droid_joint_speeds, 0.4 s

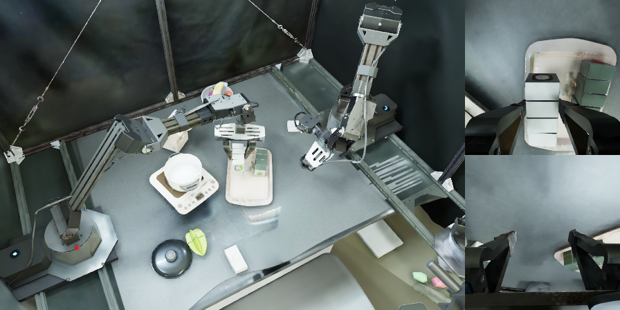R joints 42 -7 47 -27 65 129, -78 -256 66, 44 12 -89, -31 95 -3, 62. L joints 5 43 -36 0 84 -59, 39 -61 69, 0 4 -100, -45 -89 -3, 36. Camera -617 302 1005, 55 -29 -78, -46 -89 0

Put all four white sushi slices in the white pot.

[0.00, 0.00, 0.00, 0.00, 0.00, 0.00, 0.00, 0.04, -0.58, 0.72, 0.01, -0.15, 0.05, 1.00]
